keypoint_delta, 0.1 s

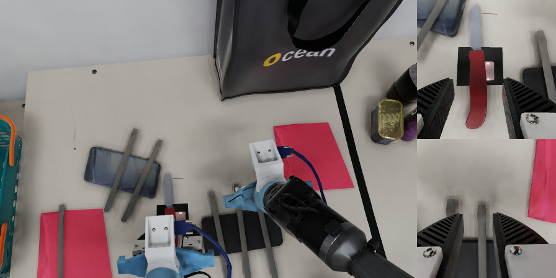R 100 685 124, -6 96 27, 99 2 17, 31. L -79 680 35, -4 84 54, 100 0 6, 51. Camera 733, -1 94 33, 100 1 0

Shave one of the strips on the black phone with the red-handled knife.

R503524505506501501497501499 L496530500497501496507502498
